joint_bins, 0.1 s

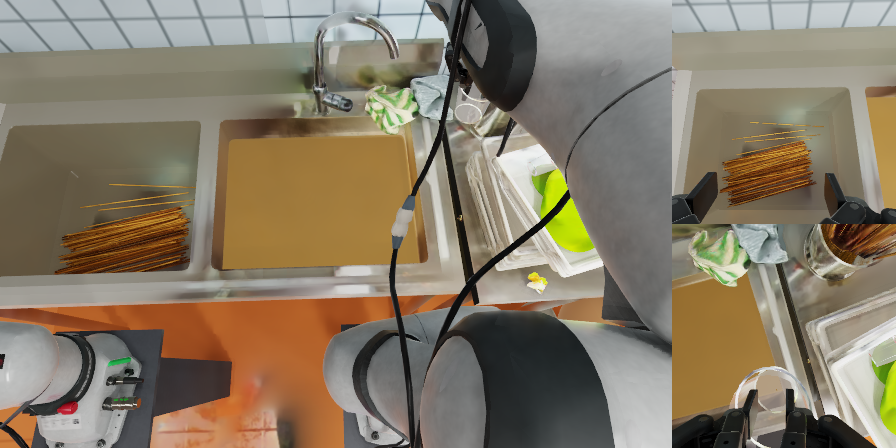R joints 8 -23 -22 -131 -11 107 6, 414 -436 342, -2 -4 -100, -25 -97 4, 27. L joints 3 -63 8 -160 4 123 7, 345 362 389, 45 0 -89, -1 -100 -1, 90. Camera -11 -193 882, 35 -1 -94, -2 -100 0

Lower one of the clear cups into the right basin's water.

132 130 132 124 131 132 135 79 128 128 128 128 128 128 128 255
